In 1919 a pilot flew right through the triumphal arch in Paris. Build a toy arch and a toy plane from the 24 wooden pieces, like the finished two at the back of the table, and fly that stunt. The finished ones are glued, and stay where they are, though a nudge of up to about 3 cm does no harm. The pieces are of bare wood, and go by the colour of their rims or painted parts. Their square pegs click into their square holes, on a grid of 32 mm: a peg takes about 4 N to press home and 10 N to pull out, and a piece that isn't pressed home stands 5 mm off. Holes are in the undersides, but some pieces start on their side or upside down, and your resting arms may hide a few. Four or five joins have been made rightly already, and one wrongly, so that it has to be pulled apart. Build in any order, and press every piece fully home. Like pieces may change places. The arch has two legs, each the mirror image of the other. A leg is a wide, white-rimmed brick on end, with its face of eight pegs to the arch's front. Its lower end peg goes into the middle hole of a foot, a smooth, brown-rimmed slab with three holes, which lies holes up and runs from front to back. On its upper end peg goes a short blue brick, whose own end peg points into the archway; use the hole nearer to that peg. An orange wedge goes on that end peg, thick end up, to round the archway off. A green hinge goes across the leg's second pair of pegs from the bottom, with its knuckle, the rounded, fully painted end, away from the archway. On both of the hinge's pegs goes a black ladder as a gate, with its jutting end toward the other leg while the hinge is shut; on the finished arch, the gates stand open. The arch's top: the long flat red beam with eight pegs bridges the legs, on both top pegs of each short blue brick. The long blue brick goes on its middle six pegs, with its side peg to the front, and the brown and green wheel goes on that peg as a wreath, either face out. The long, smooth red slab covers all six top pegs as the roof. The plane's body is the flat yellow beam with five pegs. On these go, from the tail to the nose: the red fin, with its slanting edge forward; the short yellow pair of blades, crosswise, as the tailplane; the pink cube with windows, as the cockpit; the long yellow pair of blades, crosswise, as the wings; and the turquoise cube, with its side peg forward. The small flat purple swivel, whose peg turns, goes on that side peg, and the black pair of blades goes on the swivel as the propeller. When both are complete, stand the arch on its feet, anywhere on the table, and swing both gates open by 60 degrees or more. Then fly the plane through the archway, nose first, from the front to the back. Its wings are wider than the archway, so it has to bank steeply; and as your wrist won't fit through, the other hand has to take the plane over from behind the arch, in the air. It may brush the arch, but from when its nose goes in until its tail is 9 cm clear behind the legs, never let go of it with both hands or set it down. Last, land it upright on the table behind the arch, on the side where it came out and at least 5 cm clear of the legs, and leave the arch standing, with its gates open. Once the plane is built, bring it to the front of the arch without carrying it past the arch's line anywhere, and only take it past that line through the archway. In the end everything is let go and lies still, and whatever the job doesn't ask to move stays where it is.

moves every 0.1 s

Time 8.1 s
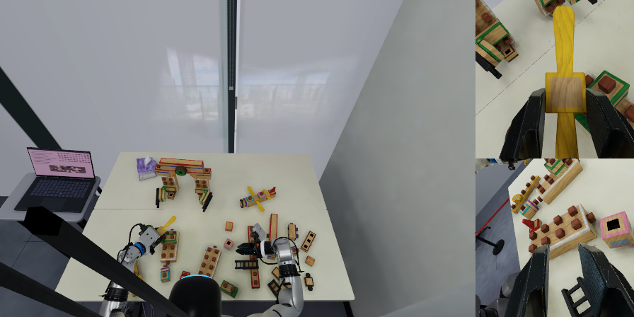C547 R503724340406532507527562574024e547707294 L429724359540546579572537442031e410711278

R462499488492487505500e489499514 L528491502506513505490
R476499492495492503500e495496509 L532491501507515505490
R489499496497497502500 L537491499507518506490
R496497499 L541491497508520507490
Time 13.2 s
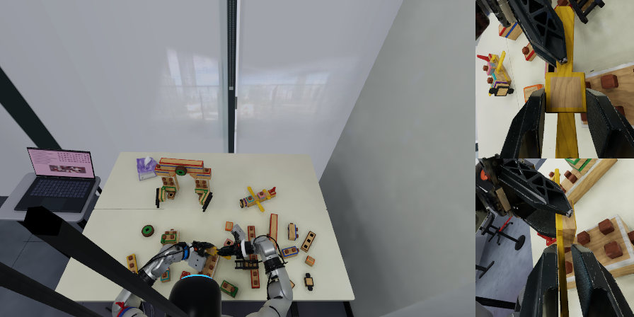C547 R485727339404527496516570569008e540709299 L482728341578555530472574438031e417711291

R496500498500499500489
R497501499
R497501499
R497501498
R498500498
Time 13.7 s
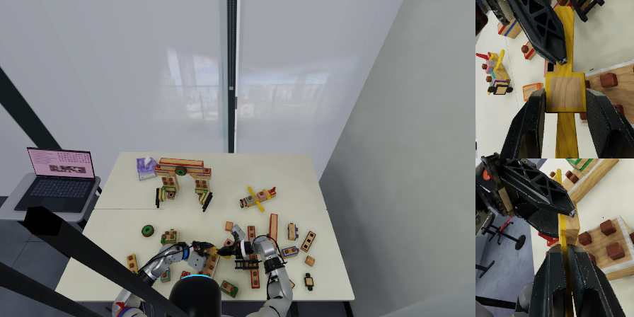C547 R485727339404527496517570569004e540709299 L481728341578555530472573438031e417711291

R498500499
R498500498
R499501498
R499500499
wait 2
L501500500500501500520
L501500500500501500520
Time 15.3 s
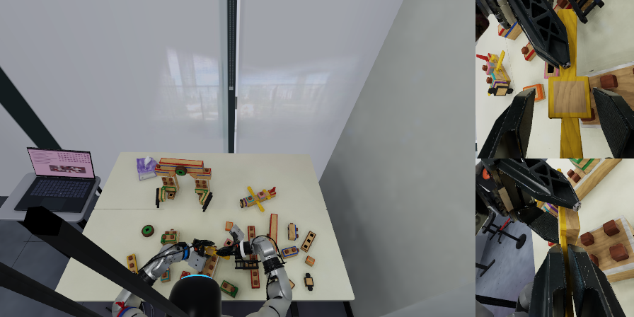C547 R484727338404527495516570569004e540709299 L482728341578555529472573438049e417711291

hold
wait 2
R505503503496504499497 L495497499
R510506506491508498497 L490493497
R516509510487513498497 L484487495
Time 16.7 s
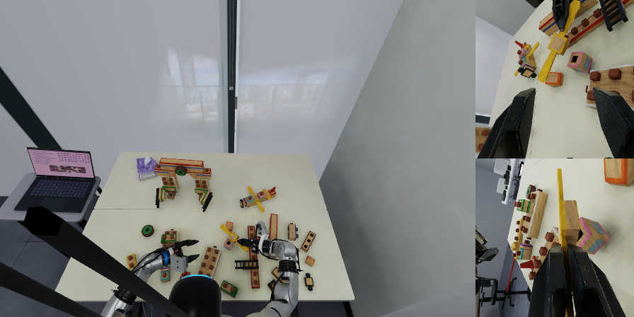C547 R507729351412533533542587527004e544707297 L469716338584532543505575434049e409710278

R523487509496513504497 L492490504499492488500
R527486510496514503497 L491491504499491488500
R528486509496513503497 L491493503498491488500
R528482508498513503497 L490493504498491489500
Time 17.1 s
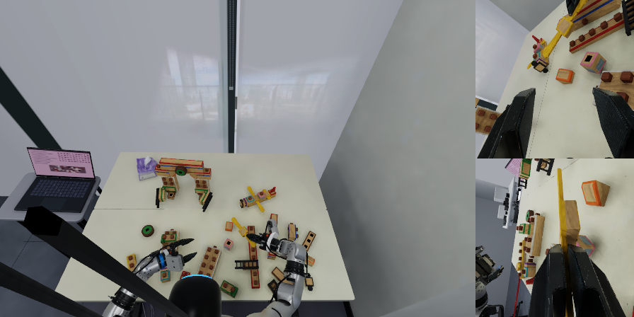C547 R515725355417532545543588517004e546706296 L466714339583524551519573434049e409711274

R528478507500512502497 L489494504498491489500
R531471507501513502497e513489493 L488495504497490488500
R532471504502513500497e515488491 L487496503497489488500
R529468502504511499497 L486497504497489489500
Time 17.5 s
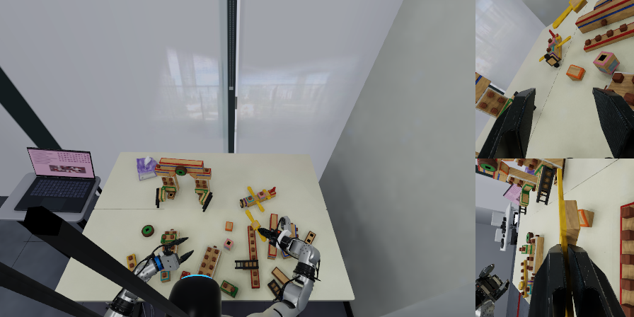C547 R528717357426532559547588510004e550702294 L461713341578515561538567436049e410713270

R527468501505510498497 L485498504497489489500
R517476500504506498497 L490498503498492492500
R517476497505506494497 L487500502497490491500
R519473495507507489497 L483501502496487490500
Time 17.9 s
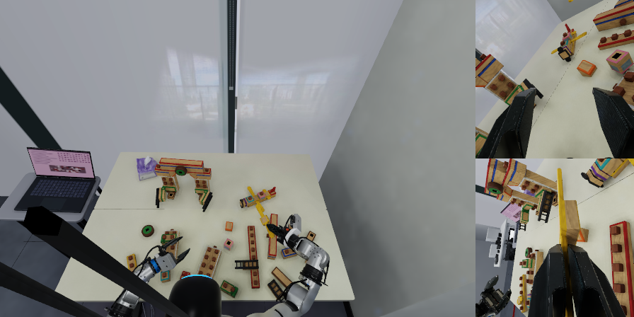C547 R536708358435533568552585509004e553700292 L457713342571509570552560439049e410714266

R516476494506505490497e511492487 L485501502496490491500
R514483494505505487497e510492487 L483502502496488491500
R513490495503506483497 L479504501495486489500
R512493495503506480497 L473508500493482488500
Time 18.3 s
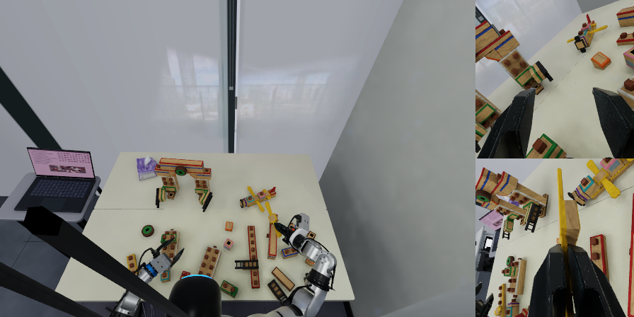C547 R542703356447540575567573508004e556698288 L449714343560506580567550446049e412715260

R513493495504506479497 L472507499494482488500
R510495494504505478497 L471509497493481489500
R507497494503505478497 L471511496493481489500
R502498493503503478497 L470512494493481490500
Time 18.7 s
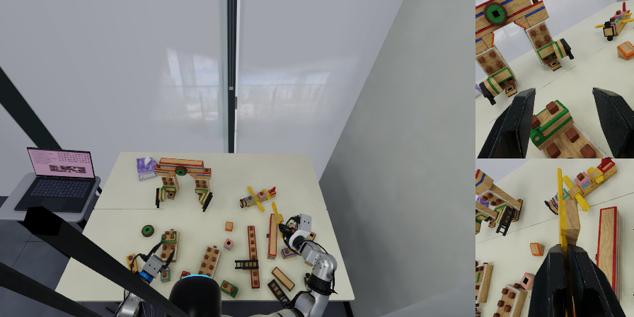C547 R546701355464548580584553506004e557698285 L439718342540507591584537460049e414716253

R498499493504502478497 L470514492492481490500
R490504491504499477497e504503486 L470515488492481491500
R483507489505497477497e503504485 L471515487492481491500
R476514487504495477497 L472515484491480492500
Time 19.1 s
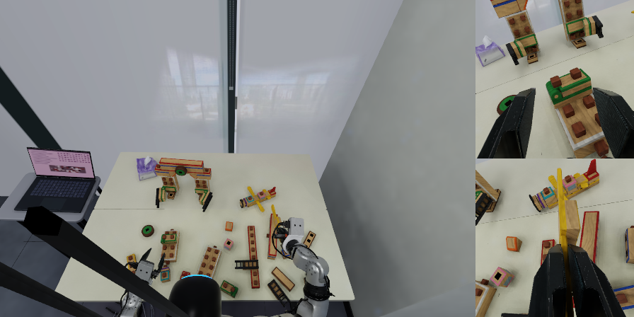C547 R544702352476553582595531508004e558698281 L429722339522511597594526476049e417716247

R474517487505495478497 L473516483491481492500
R475526487505495480497 L475515481491482493500
R478531487505496481497 L477515480491483493500
R484526490504497486497 L484511484493487495500
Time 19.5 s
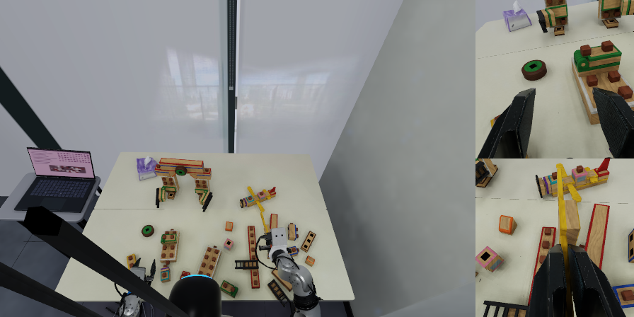C547 R534710347482552584598507517004e556706277 L418727332499521598599516498049e420715241

R492514495503498491497 L485512481492486494500
R499506498501500496497 L483513477491484494500
R501504499 L482515471489482492500
R501504498 L485513471490482493500
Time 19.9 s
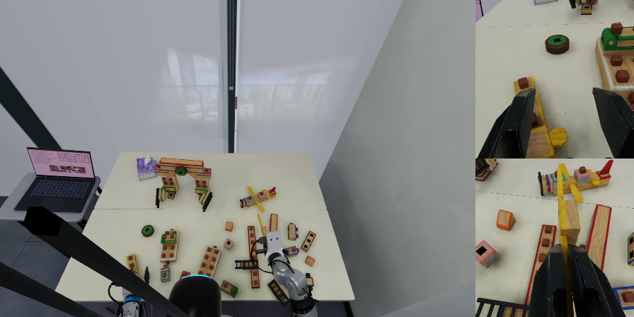C547 R533712346484550585598501518004e555708276 L412731325482531593598510516049e423714236

R501504498 L491509479493488495500
R501504499 L495507480493490495500e502490489
R501503499 L497507480492490495500e500489490
R500503499 L498507480492490494500
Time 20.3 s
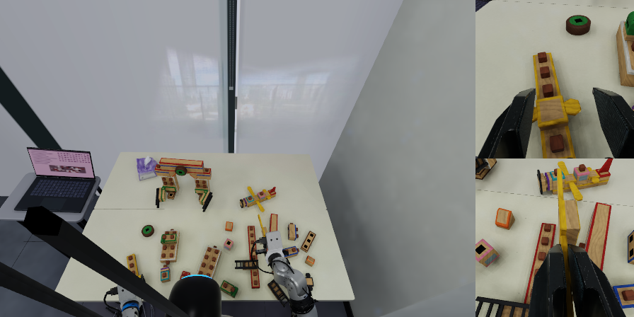C547 R533712346484551584598501518004e555708276 L409733318471539587596506529049e425711232

L500505486495493495500
L501507487495494496500
L502508487495494496500
L502508487494494496500e499492495
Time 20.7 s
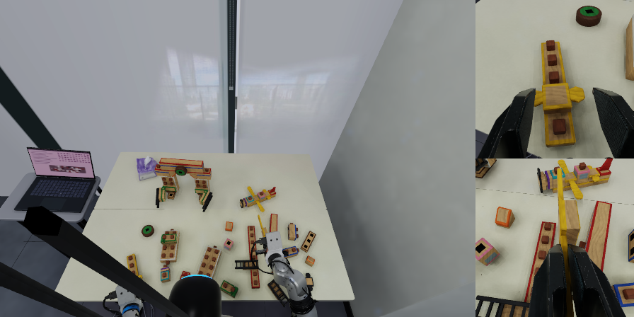C547 R533713346484551584598501518004e555708276 L408734314466544583593504536049e426711231

L502508488494495495500e497491495
L503508489495496495500
L503508489496495495500
L502506490496496497500
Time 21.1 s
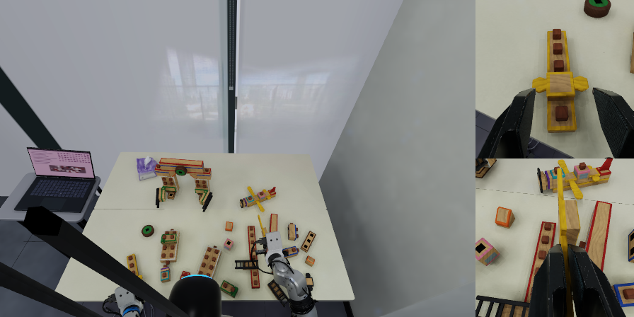C547 R533713346484551584598501518004e555708276 L408735312464548580591501541049e425709230

L503505493497498498500
L502504495497499499500e497494497
L502504495e497494497
L503504496
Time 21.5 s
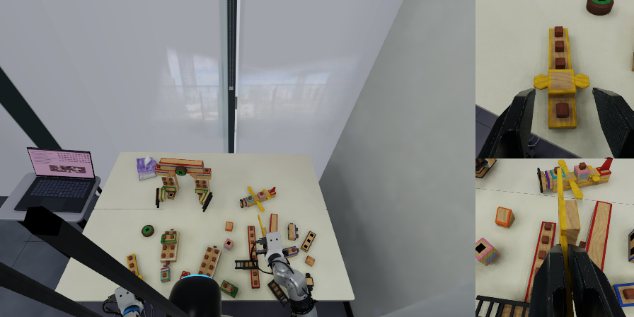C547 R533713346484551584598501518004e555708276 L408735311463550578591501542049e425708230

L502505495
L502503497
L501502498
hold
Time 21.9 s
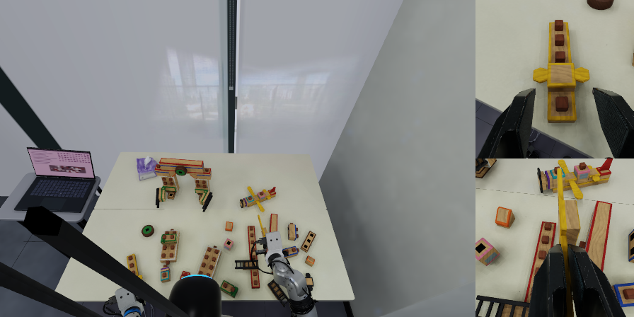C547 R533713346484551584598501518004e555708276 L409736310463551578590501543049e425708230

hold
hold
hold
L498510504
L496518506501500500500
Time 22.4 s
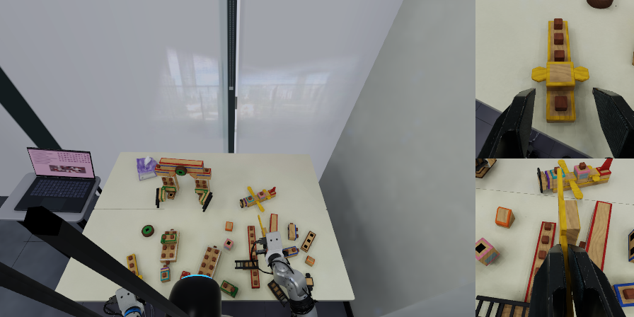C547 R533713346484551584598501518004e555708276 L409738311463551578591500542049e425709230

L495521506
L495519505
L496515506
L496513506
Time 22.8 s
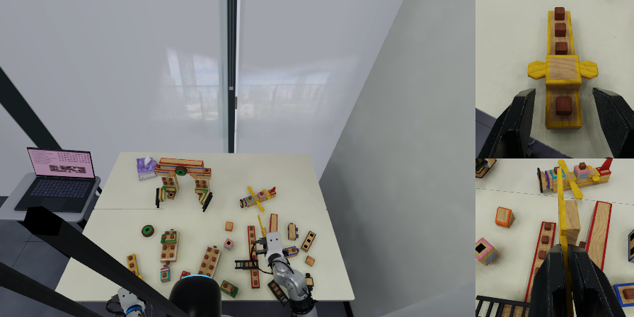C547 R533713346484551584598501518005e555708276 L408743313463551578591500543049e426712232

L497511504
L498508503
L498507503e496501504
L497507504e496501505
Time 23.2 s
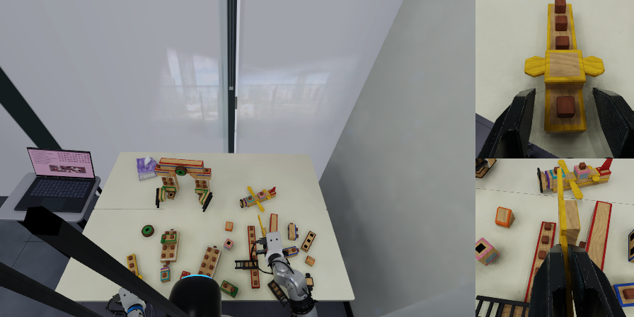C547 R533713346484551584598501518005e555708276 L407746314463551578590500543049e426713233

L497507505
L498507504
L499504502500500501460
L499501501500500501460
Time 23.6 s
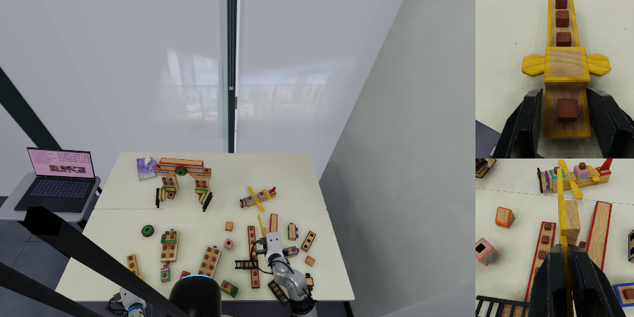C547 R533713346484551584598501518005e555708276 L406749315463551578590500543037e425714235

L499500501500500500464
L499500501500500500470
L499500501501500500470
L499500500500500500470
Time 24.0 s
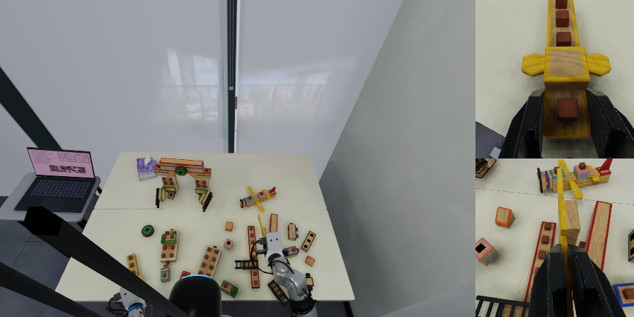C547 R533713346484551584598501518005e555708276 L406749315463551578591500543031e425714235

hold
hold
hold
hold
R489495502501496505496 L500494500
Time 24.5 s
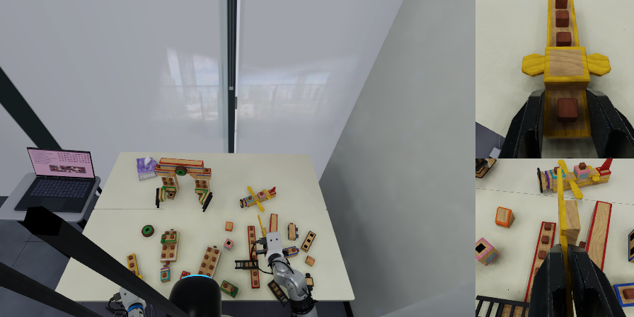C547 R533713346484551584598501518005e555708276 L406749315463551578591500542031e425714235

R479490505502491509496 L500488500
R468485506502487514496 L501478502502500500490
R464485505502485516496 L501471505503501501490
R465486502502485516496 L504468515507504503490
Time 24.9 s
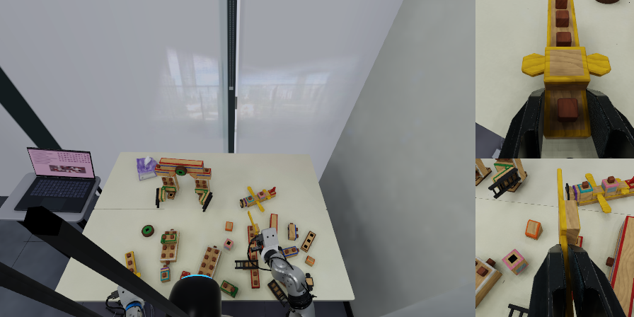C547 R523708348466545583594514531005e553709280 L406742316463549579591501541031e423713235

R468487501502486515496 L506467523510507505490
R475489501502489512496 L506474522509507504490
R475487500502488512496 L507474524511508506490
R474486500502487512496 L509473527513509507490
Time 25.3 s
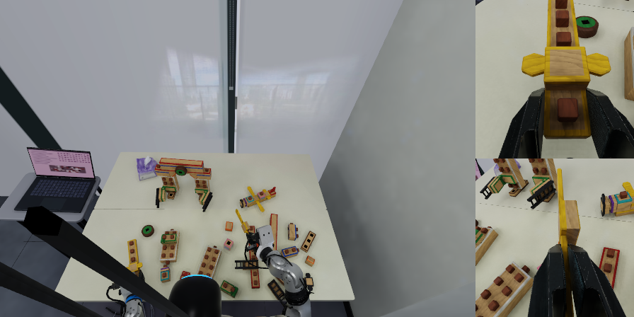C547 R514705348449537578586526544005e551710283 L409733324468538587594502534031e419713239

R479487500502490510496 L508476523512508506490e490500513
R478487499502489511496 L509476523511508507490e489499514
R475485498503487512496 L511474525513509508490
R479487498502490510496 L508478520511507507490
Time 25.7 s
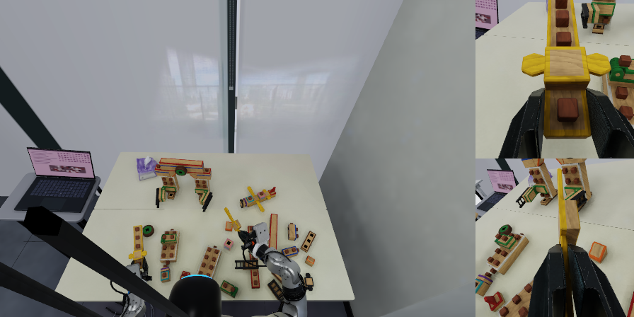C547 R507701348436528571576535555005e549711285 L412725332474525593597505525031e416714244

R480486498502489510496 L510478518511508508490
R477483496503487512496 L514474520512510509490
R481486497503489510496 L512478517510508507490
R482486496503489510496 L513478515511508509490
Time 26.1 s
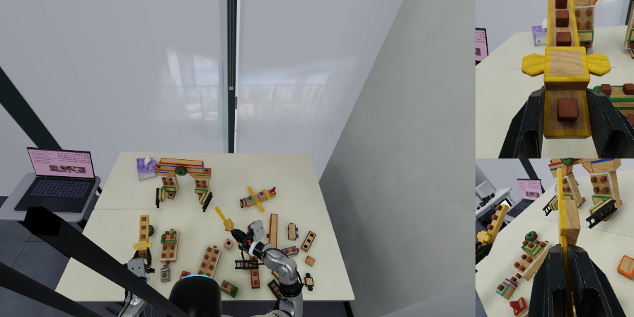C547 R500697347425518563564542565005e547712288 L416717339483511598598511516031e415715248

R479483495504487512496 L516475516512510510490
R475480493504484514496 L521468518515513513490
R475480492504484514496 L523469516515513514490
R477481490505483514496 L525471513514513514490
